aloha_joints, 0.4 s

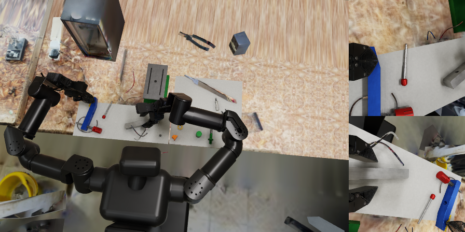R joints -87 -37 78 -123 -49 57 47, 330 60 64, -16 52 -84, 95 31 1, 48. L joints -59 80 -53 -97 20 5 -88, 407 358 53, -7 -43 -90, -98 18 -1, 0. Camera -20 -146 1445, 28 3 -96, 13 -99 0
[-1.022, 1.391, -0.927, -1.695, 0.347, 0.087, -1.544, 0.00, -1.514, -0.640, 1.356, -2.145, -0.860, 0.998, 0.826, 0.47]

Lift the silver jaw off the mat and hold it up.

[-1.019, 1.387, -0.930, -1.691, 0.344, 0.084, -1.543, 0.00, -1.491, -0.617, 1.378, -2.132, -0.843, 0.987, 0.814, 0.41]
